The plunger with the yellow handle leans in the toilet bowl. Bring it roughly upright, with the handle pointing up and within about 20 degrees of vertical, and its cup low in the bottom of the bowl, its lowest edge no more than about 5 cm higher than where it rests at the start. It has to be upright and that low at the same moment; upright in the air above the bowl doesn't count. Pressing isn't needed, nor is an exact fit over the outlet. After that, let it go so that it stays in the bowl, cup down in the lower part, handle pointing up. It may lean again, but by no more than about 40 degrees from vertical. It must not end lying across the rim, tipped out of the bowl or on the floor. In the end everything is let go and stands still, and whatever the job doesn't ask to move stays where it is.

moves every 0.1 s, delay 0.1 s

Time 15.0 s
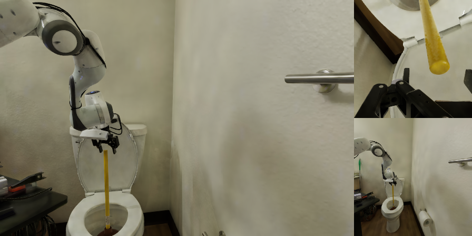C508 R411585544509593536403500523085e401455436

R492437469495500498500
R490460471494500499500
R489476475495501499500
R491489478495501499500
R492496482495501500500
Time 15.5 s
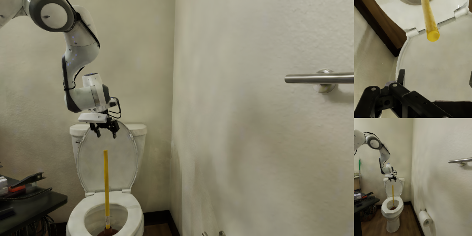C508 R410570540510593535402502522088e398442429

R493498485496501500500
R495497486496502500500
R496497487496502500500
R496497487496502500500
R496497487496502500500
R496496487496501500500
R496496487496501500500
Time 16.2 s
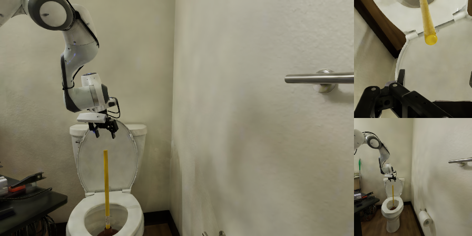C508 R410571539510594534403502522088e398441429

R496496489497501500500
R497496491
R497496491
R497496492
R497496492
R497496492
R497496492
R497496492
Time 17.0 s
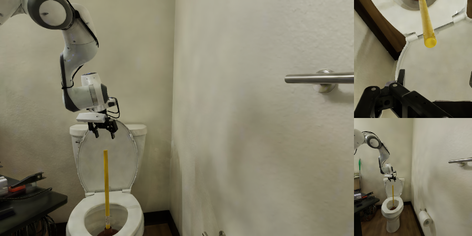C508 R409571538510594533403502523088e397440428

R498496493
R499496494
R500497496
R500499498
hold
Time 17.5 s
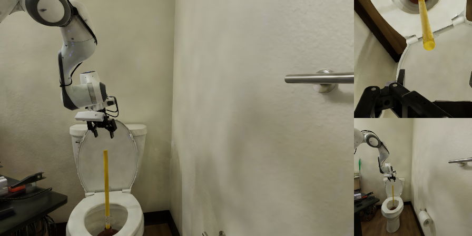C508 R409570536510594532403503523088e396439428

hold
hold
hold
hold
hold
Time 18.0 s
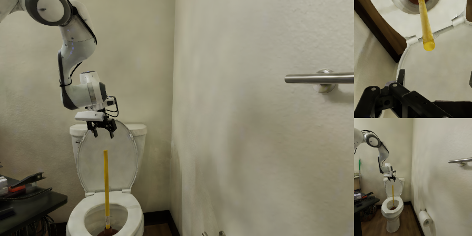C508 R409570536510594531403503523088e396438427

hold
hold
hold
hold
hold
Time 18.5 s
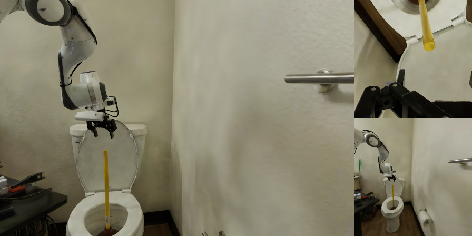C508 R409570536510594531403503523088e396438427

hold
hold
hold
hold
hold
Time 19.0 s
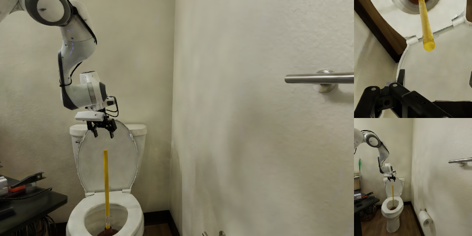C508 R409569536510594531403503523088e396438427

done
